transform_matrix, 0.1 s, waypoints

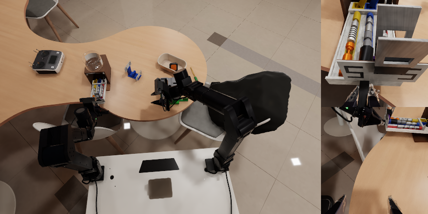R 317 4 159, 4 89 -46, 100 -5 -1, 44. L 357 329 52, 87 0 -49, 0 -100 1, 10. Camera -139 -7 927, 47 -2 -88, -7 -100 -1
right matrix: 0.037 0.999 0.039 0.317 0.457 -0.051 0.888 0.004 0.888 -0.015 -0.459 0.159; gripper: 0.044
left matrix: 0.490 0.005 0.872 0.357 0.007 -1.000 0.001 0.329 0.872 0.006 -0.490 0.052; gripper: 0.010

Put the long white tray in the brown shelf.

right matrix: 0.036 0.998 0.043 0.317 0.453 -0.055 0.890 0.004 0.891 -0.012 -0.454 0.158
left matrix: 0.481 0.008 0.877 0.388 0.004 -1.000 0.007 0.330 0.877 0.001 -0.481 0.047; gripper: 0.000
